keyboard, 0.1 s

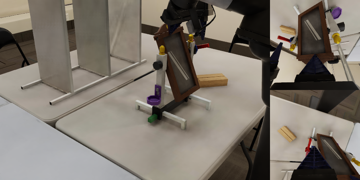R 270 348 1146, 12 96 -23, -43 -16 -89, 0. L 132 308 1080, -15 87 48, -89 9 -45, 0. Camera 640, 0 45 89, 100 0 0

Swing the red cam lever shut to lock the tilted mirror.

R> a1 f1 s1
